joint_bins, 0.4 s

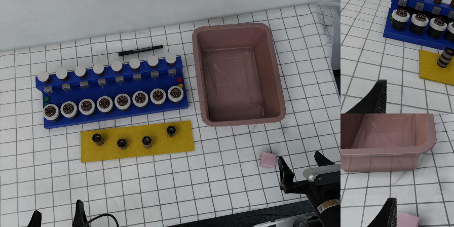R joints -2 11 -4 4 26 2, 173 -299 130, 88 0 -48, -5 -100 -9, 89. L joints -6 0 -1 3 26 -18, 172 288 144, 93 -8 -37, 0 -98 21, 100. Camera 99 40 953, 29 -6 -95, -21 -98 0

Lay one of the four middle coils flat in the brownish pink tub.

176 236 60 109 140 146 161 128 128 128 128 128 128 255
